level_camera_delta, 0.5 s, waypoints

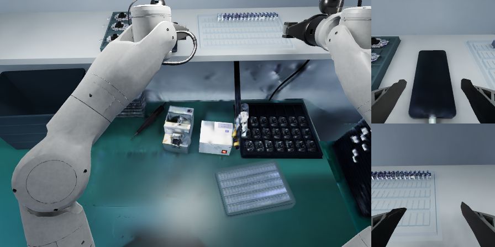R 333 376 614, -1 47 88, 100 0 1, 81. L -74 388 622, -1 53 85, 100 0 1, 81. Camera 995, -1 82 58, 100 2 0

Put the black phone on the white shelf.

R500500500500500500501 L501483474500500499501
